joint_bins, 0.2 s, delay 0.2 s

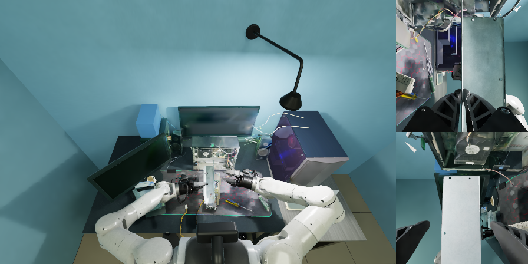R joints -161 34 113 -98 155 20 58, 414 -104 221, 34 94 0, 1 0 -100, 82. L joints 39 -32 -7 -96 -136 33 -29, 383 6 181, 17 -99 0, 0 -1 100, 1. Camera -50 56 1165, 65 -1 -76, -3 -100 -1

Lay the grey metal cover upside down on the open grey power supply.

127 130 129 127 130 126 127 254 128 128 128 127 128 128 127 0
